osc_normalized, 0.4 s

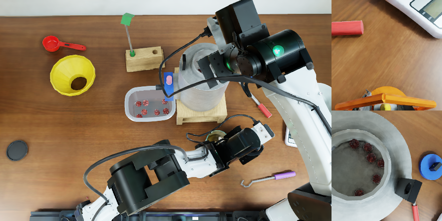R 373 -102 319, 51 4 -86, 43 -88 21, 95. L 251 -235 48, 44 -66 -61, -84 -54 -1, 22. Camera 30 33 898, 35 1 -94, 1 -100 -1

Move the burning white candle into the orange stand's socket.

[-0.347, -0.375, -0.165, 0.226, 0.263, -0.593, -1.00, -0.043, 0.075, 0.050, 0.011, -0.001, -0.003, 0.56]
